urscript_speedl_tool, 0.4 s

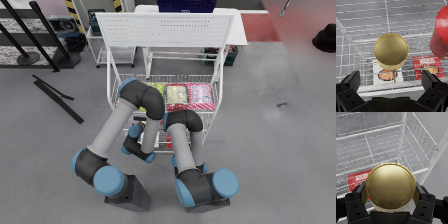R 131 1374 533, 26 70 67, 93 -1 -36, 59. L -190 1229 636, 6 82 57, 99 0 -11, 85. Camera 1033, 0 85 53, 100 0 0

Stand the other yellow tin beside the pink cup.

speedl(in_tool([0.049, 0.002, -0.033, 0.02, 0.00, -0.02]), a=5) # right
rq_move(200) # right
speedl(in_tool([0.000, 0.000, 0.000, 0.00, 0.00, 0.00]), a=5) # left
rq_move(0) # left
